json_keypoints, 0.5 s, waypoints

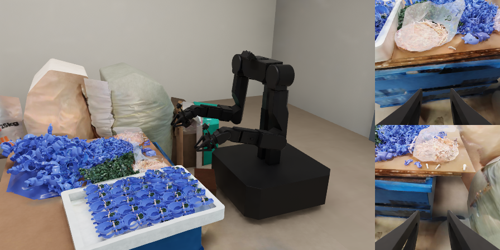R 480 -206 91, 89 11 -44, 12 -99 -1, 37. L 480 196 95, 91 -8 -41, -9 -100 -1, 37. Camera 1088 1679 811, -33 -88 -34, -94 35 0
{"right": {"points": [372.9, -219.4, 143.4, 476.7, -177.9, 91.3, 483.4, -234.3, 90.7]}, "left": {"points": [371.2, 205.9, 144.1, 477.7, 167.6, 94.9, 483.0, 224.7, 95.3]}}

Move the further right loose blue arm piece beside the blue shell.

{"right": {"points": [580.1, -180.6, 154.7, 651.3, -115.9, 78.4, 674.5, -162.2, 78.4]}, "left": {"points": [520.6, 113.2, 175.4, 600.5, 58.0, 100.3, 617.6, 107.0, 100.5]}}
